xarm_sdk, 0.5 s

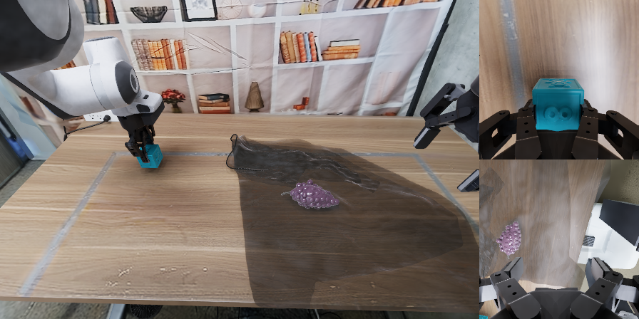R 351 -252 291, 3 15 -99, -99 -13 -5, 85. L 683 326 57, 1 -9 -100, -99 13 -2, 43. Camera 80 58 536, 76 -2 -65, -2 -100 0
right.set_servo_cartesian([351.3, -251.8, 290.7, -177.2, 8.3, -82.2])
right.set_gripper_position(849)
left.set_servo_cartesian([683.3, 325.7, 56.6, -178.8, -4.9, -97.5])
left.set_gripper_position(427)

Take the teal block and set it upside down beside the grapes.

right.set_servo_cartesian([420.2, -234.6, 248.3, -159.8, 27.9, -51.9])
left.set_servo_cartesian([634.6, 247.0, 149.0, -176.7, -37.5, -95.7])
left.set_gripper_position(27)
